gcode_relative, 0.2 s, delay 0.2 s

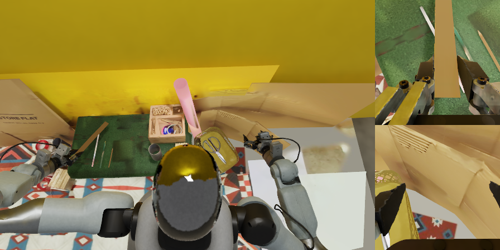R 416 -335 148, 77 21 -60, 27 -96 1, 92. L 293 540 121, 56 -26 -78, -44 -90 -1, 25. Camera -2 6 1232, 38 0 -92, 3 -100 2

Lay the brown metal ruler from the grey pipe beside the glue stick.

T2 G91 G1 X-3.8 Y8.3 Z-18.5 A-0.7 B-3.2 C7.2 S0.0
